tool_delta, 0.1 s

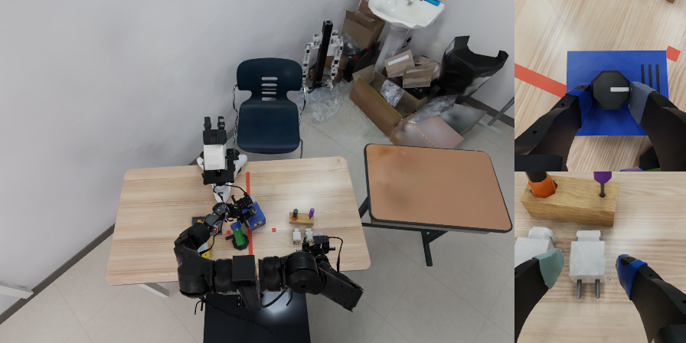R 224 1323 427, -6 51 86, 100 0 7, 47. L -47 1285 542, 62 72 31, 44 1 -90, 30. Camera 1380, -2 86 50, 100 2 0

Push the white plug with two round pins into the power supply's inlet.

R497501500500499500501 L500500500500500500470
